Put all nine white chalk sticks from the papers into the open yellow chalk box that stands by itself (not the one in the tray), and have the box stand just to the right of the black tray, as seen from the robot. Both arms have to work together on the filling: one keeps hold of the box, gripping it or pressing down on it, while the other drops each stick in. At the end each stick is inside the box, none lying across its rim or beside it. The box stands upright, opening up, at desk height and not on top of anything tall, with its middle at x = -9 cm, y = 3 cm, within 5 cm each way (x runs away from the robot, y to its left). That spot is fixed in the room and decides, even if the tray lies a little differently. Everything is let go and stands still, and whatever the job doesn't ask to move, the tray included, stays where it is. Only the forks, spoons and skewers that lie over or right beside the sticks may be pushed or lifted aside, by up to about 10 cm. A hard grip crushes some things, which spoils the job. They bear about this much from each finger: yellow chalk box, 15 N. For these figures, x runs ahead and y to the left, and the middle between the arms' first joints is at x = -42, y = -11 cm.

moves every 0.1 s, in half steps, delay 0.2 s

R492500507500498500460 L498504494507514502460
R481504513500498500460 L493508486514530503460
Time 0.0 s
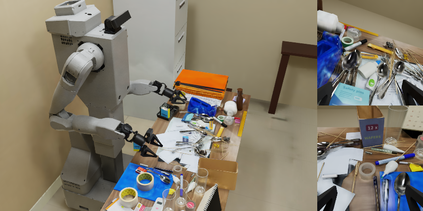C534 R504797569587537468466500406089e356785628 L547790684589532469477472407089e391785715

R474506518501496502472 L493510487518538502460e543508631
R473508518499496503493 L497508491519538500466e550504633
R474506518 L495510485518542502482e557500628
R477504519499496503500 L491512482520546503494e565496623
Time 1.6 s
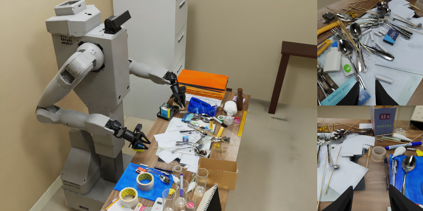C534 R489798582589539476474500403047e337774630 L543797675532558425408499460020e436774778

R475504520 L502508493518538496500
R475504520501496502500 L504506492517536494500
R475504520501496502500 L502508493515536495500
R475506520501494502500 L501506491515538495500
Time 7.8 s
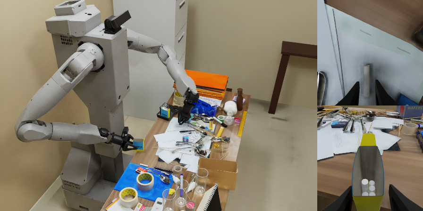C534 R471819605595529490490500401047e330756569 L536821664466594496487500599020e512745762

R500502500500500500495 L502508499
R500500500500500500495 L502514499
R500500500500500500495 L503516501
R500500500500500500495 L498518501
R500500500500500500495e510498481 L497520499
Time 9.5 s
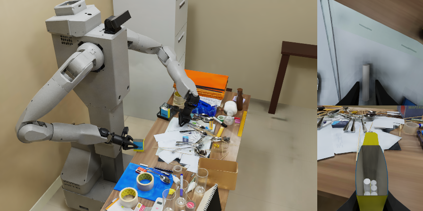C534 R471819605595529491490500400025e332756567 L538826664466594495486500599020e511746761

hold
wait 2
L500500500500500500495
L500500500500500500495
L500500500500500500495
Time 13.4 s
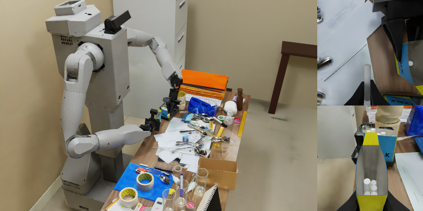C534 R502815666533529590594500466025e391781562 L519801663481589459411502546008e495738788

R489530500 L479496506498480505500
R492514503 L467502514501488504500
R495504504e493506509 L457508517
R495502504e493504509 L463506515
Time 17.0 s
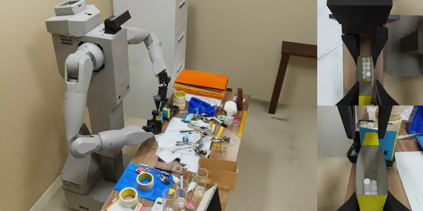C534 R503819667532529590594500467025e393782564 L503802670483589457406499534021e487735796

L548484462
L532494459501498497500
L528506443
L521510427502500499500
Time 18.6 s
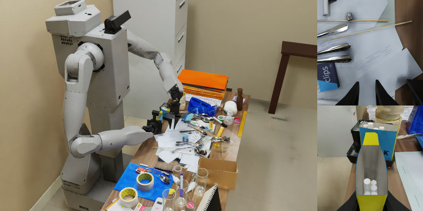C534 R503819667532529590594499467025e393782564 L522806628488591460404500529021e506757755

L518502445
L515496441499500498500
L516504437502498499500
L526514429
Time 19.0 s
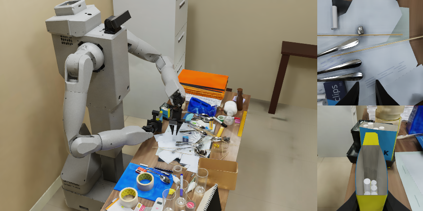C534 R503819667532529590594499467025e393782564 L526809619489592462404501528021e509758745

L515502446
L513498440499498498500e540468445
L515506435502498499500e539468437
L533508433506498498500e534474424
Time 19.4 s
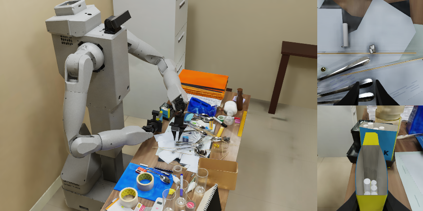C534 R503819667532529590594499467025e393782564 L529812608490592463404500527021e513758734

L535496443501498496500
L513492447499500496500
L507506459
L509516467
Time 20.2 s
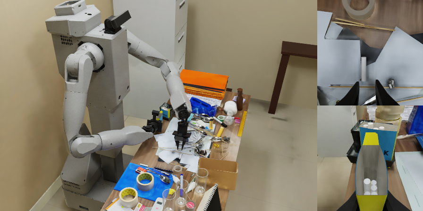C534 R503819667532529590594499467025e393782564 L534816592492593465403501525021e518755718

L505510496
L503514497
L501514497
L499514496
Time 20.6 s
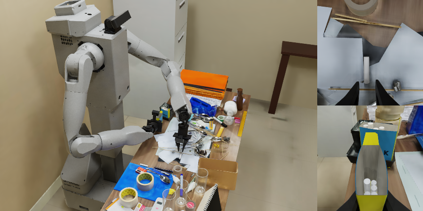C534 R503819667532529590594499467025e393782564 L535819592492594466403501525021e519754717

L497510499e505494496
L497504499e508492497
hold
L506494498
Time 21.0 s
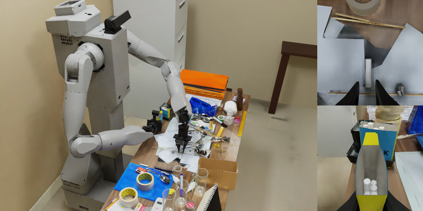C534 R503819667532529590594499467025e393782564 L534821592492594466403501525021e519754716

L508494497
L503496497
hold
hold
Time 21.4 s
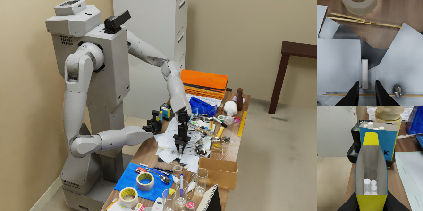C534 R503819667532529590594499467025e393782564 L534821592491594466403500525021e519753716

hold
L503508501
L502516499
L500520500
L496518499
L493520498
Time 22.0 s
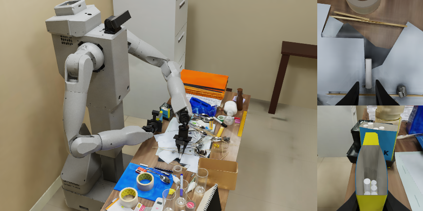C534 R503819667532529590594499467025e393782564 L536822592492593465403501525021e519753716

L493522498e504496494
L496520499e506492494
L496510499
L500500500
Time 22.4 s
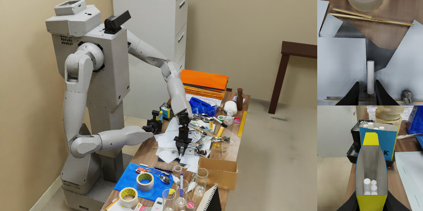C534 R503819667532529590594500467025e393782564 L536825592492593465403501525021e519754715

L500500500
hold
hold
hold
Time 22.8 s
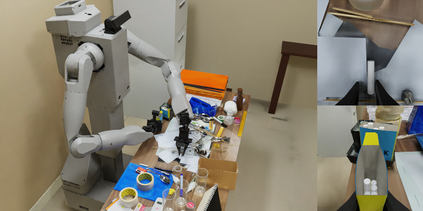C534 R503819667532529590594500467025e393782564 L536825592491593465403500524021e519753715

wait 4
L496500501499498498495
L491500503500498500495
L492500501500500500495
L492504501500500500495
L497468503500500500495
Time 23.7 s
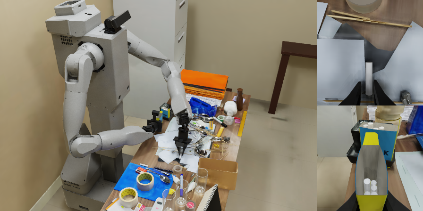C534 R503819667532529590594499467025e393782564 L535825591492593465403501525016e519753716

L496434506501500502495
L495420521498500501495
L503416533495500498495
L494430555496502501500e524456568
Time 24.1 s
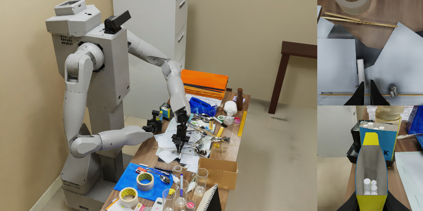C534 R503819667532529590594499467025e393782564 L533816593491593465403501526003e521750720

L490442567e523454575
L488462574498500501500
L489470570
L486488575496500501500
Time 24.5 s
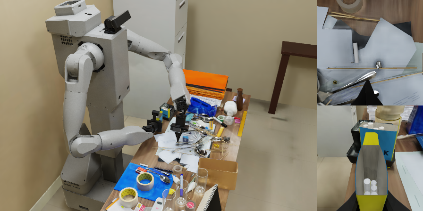C534 R503819667532529590594499467025e393782564 L530804604490592463404501527000e524744731

L480502580e492476579
L476508581499502503500e490474580
L478504582
L486494575496502499500
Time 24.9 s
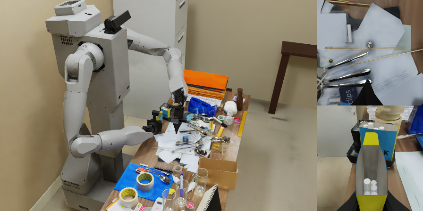C534 R503819667532529590594499467025e393782564 L527803616489592461404501528000e523741744

L485498576
L489504553
L487504553499500503500e490472548
L483502559e487466558
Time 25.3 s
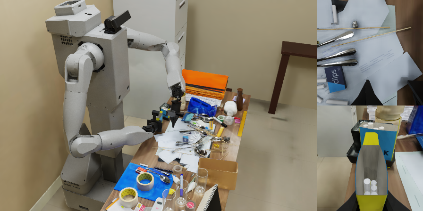C534 R503819667532529590594499467025e393782564 L524802630489591460404501529000e520736758

L477494572497502503500
L499494551
L496502554
L484502561498502501500
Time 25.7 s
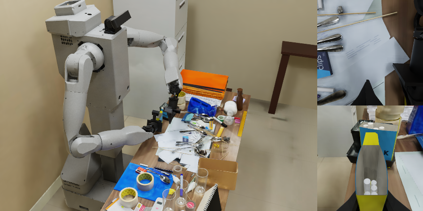C534 R503819667532529590594499467025e393782564 L521802642487590458405500530000e516731770

L472498571
L487506558
L491506558500498500500
L483502559
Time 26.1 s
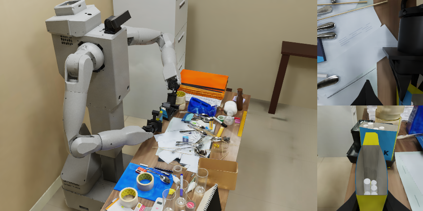C534 R503819667532529590594499467025e393782564 L518802651486589457405501532000e511727779

L473500567497502503500
L474506571
L473508556
L474504533
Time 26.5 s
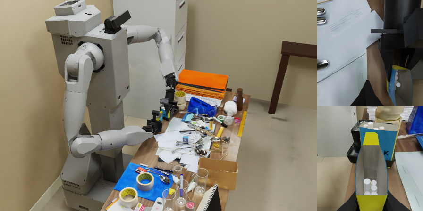C534 R503819667532529590594499467025e393782564 L515802664486589456405501532000e504723789

L471504519e473504520
L472504510e478508516
L464508513
L469510513
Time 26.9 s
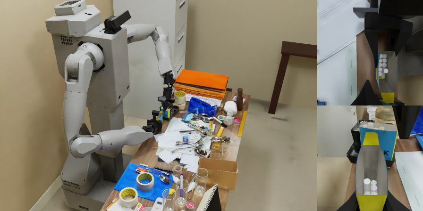C534 R503819667532529590594499467025e393782564 L510803668486589456405501533000e500720794

L483506512
L486504509
L484502508
L484504508500500500500
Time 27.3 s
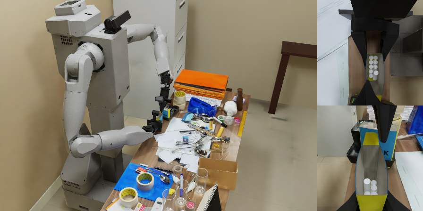C534 R503819667532529590594499467025e393782564 L506803669485588456406500533000e497721796

L486504507
L489502506
L495502504
hold
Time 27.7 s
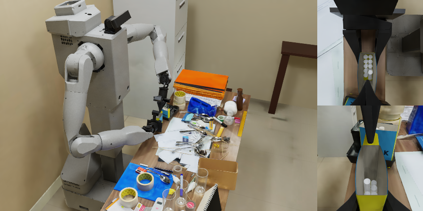C534 R503819667532529590594499467025e393782564 L503804671485588456406500533000e496721796

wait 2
L526492489500498500521
L552484479502498499521
L556484478502498499515
L548484462499498496500
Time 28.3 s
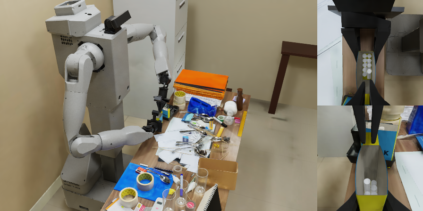C534 R503819667532529590594499467025e393782564 L505804671485589457405499532012e497721796

L529492456500496500500
L519504440503496501500
L518508426
L518508419500498500500
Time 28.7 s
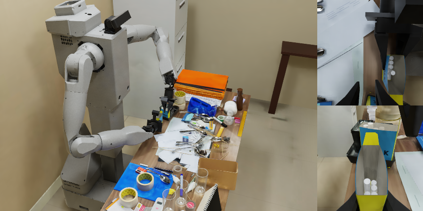C534 R503819667532529590594499467025e393782564 L514802665488590458405501530020e502723790

L519504417502498499500
L518506419502498499500
L519506417500498500500
L511502443
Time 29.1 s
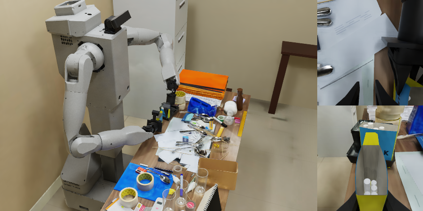C534 R503819667532529590594499467025e393782564 L518805650489591460404500528020e510731777

L513504447502498499500
L514506438502496499500
L524510425
L507500438498498501500e530502442
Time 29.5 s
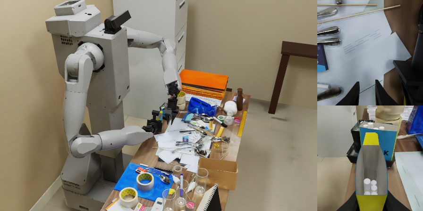C534 R503819667532529590594499467025e393782564 L522807639490592461403500525020e515736766

L504502441501498502500e532496442
L517500434
L532504425503496497500
L513500442
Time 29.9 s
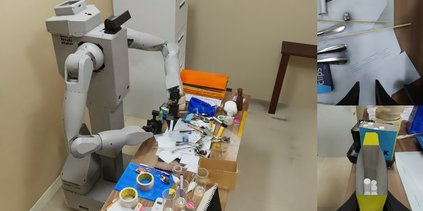C534 R503819667532529590594499467025e393782564 L524809628489592461403499523020e520738755

L504500439
L511506435502498499500e524496432
L527510427504494499500e527494420
L518496443
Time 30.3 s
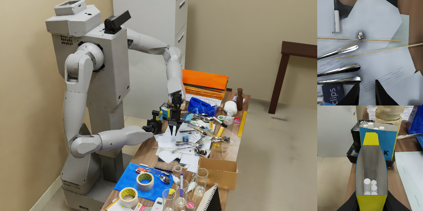C534 R503819667532529590594499467025e393782564 L526810617491592462403500523020e523740744

L509492435
L511504435500498500500
L522510431
L511506447502498499500e513488442
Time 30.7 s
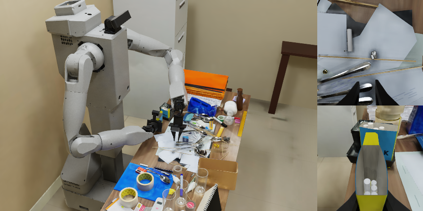C534 R503819667532529590594499467025e393782564 L530811606493593463402501521020e526740732

L501502451e515482446
L512496455500498500500
L517500460
L509502471
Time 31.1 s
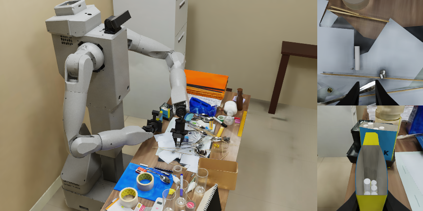C534 R503819667532529590594499467025e393782564 L532814595493593465402500519020e528740721

L500510483
L499514492e503492486
L499516496e504492488
L499516498
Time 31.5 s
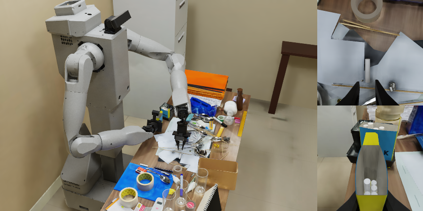C534 R503819667532529590594499467025e393782564 L534815591494593464402501518020e528740717

L506508492
L503508490
L497510492
L499506496
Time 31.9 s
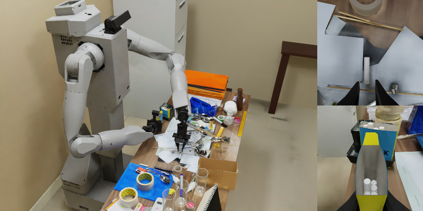C534 R503819667532529590594499467025e393782564 L534819592494593465402500517020e528739716

L497502499
hold
hold
L497510499
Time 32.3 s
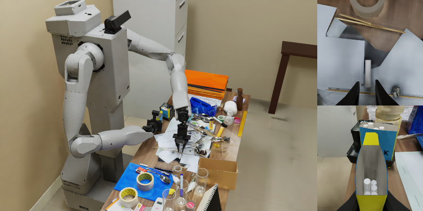C534 R503819667532529590594499467025e393782564 L534819592494593464402500517020e528740715

L497516499
L497520499
L496520499
L497518499
L499516498
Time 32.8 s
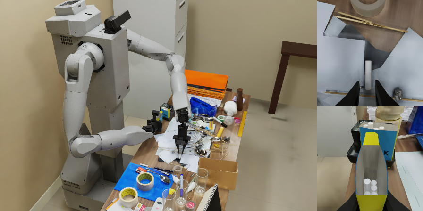C534 R503819667532529590594499467025e393782564 L535822592494593464401500517020e527741715

L499514498
L497508499
L497504499
hold
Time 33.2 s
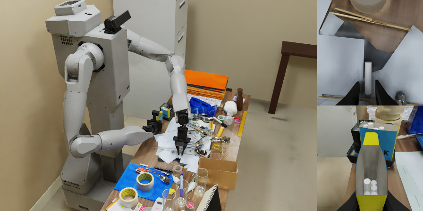C534 R503819667532529590594499467025e393782564 L534825592494593464401500517020e527742715

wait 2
L499500498502500499495
L499502498502500499495
L499500498499500498495
L500498500499500498495
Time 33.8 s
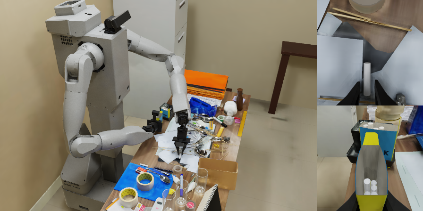C534 R503819667532529590594499467026e393782564 L534825591493593464402500517017e527742714

L501500502500500500495
L498500501501500502495
L500500500500500500495
L500500500500500500495
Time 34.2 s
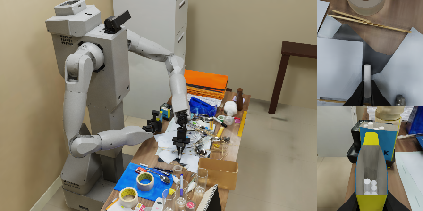C534 R503819667532529590594499467026e393782564 L534825591494593464402501518008e527742714

L500500500500500500495
L501500502500500500495
L500500500500500500508
L499466503
L499432503
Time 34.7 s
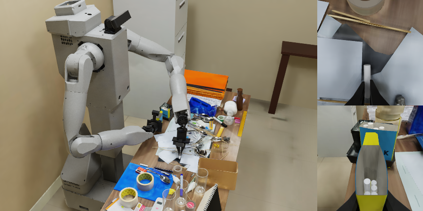C534 R503819667532529590594499467026e393782564 L534825591494593464402501518007e527741715

L494418519
L503416533496502499500
L499430556496504499500
L495440568
